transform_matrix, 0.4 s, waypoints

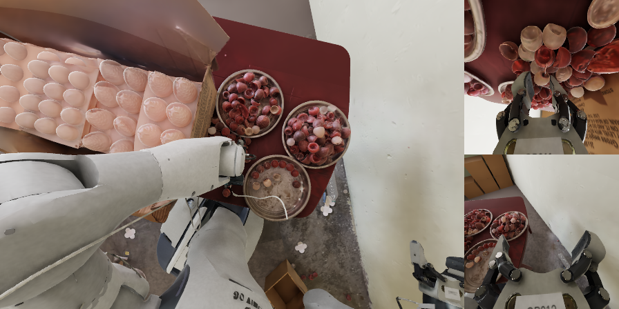R 456 -350 297, 92 25 -29, 25 -97 -2, 126. L 396 197 45, 17 -4 -98, -50 86 -12, 32. Camera 389 200 704, -3 -2 -100, 53 -85 0
right matrix: 0.287 0.253 0.924 0.456 0.058 -0.967 0.247 -0.350 0.956 -0.017 -0.293 0.297; gripper: 0.126
left matrix: -0.850 -0.497 0.174 0.396 -0.510 0.859 -0.037 0.197 -0.132 -0.120 -0.984 0.045; gripper: 0.032

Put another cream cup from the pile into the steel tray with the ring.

left matrix: -0.851 -0.497 0.169 0.394 -0.509 0.860 -0.032 0.198 -0.129 -0.113 -0.985 0.040
